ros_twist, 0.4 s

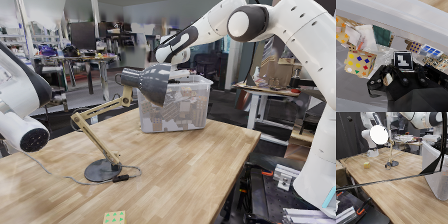R 653 -418 193, 3 -12 -99, 66 75 -8, 57. Camera 283 589 505, 32 -88 -35, -94 -35 1

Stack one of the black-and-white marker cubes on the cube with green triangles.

twist: {linear: {x: 0.000, y: 0.001, z: 0.030}, angular: {x: 0.00, y: 0.00, z: 0.00}}
gripper: {position: 0.017}
